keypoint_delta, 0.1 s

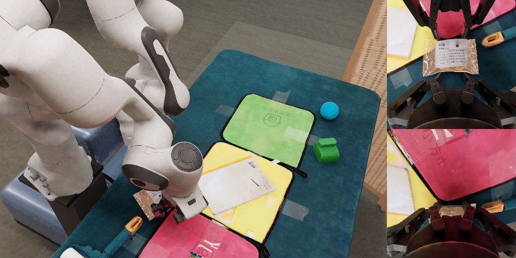R -65 881 529, -16 97 21, -82 -1 -57, 59. L -130 887 622, 17 95 -28, -84 -1 -55, 55. Camera 904, 0 72 69, 100 0 0

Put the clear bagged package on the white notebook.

R487502515503498507494498504 L503497496496500497504500502
